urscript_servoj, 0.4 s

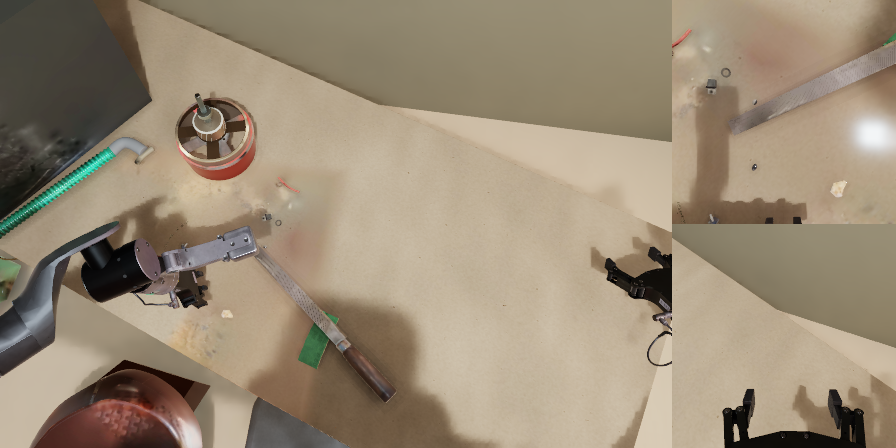R joints 0 29 33 -97 -7 41 66, 468 -426 134, 76 33 -56, 39 -92 -1, 71. L joints -65 77 86 -117 -37 56 -30, 351 287 53, 20 -12 -97, -87 -48 -12, 19. Camera 163 16 961, 34 5 -94, 14 -99 0
servoj([-0.0007, 0.5009, 0.5747, -1.6927, -0.1223, 0.7073, 1.1589]) # right
rq_move(0) # right
servoj([-1.1315, 1.3518, 1.4964, -2.0458, -0.6483, 0.9799, -0.5318]) # left
rq_move(186) # left

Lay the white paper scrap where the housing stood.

servoj([-1.3257, 1.2078, 1.6711, -2.0141, -0.2339, 0.9269, -1.0212]) # left
rq_move(183) # left
